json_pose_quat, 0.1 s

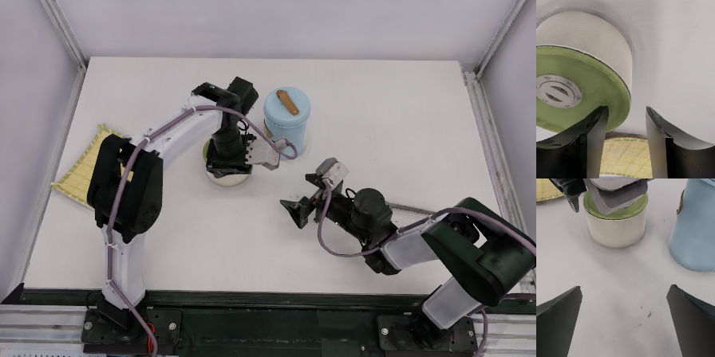R 281 -37 109, 65 76 -9, 76 -65 0, 78. L 347 131 84, 2 -13 -99, -99 10 -3, 33. Camera -175 13 945, 50 2 -87, 2 -100 0
{"right": {"position": [0.281, -0.037, 0.109], "rotation": [0.283, -0.672, -0.308, -0.611], "gripper": 0.078}, "left": {"position": [0.347, 0.131, 0.084], "rotation": [0.038, 0.670, -0.740, 0.055], "gripper": 0.033}}

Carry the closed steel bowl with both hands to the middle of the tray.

{"right": {"rotation": [0.283, -0.673, -0.308, -0.610]}, "left": {"position": [0.361, 0.142, 0.118], "rotation": [0.093, 0.664, -0.734, 0.109], "gripper": 0.058}}
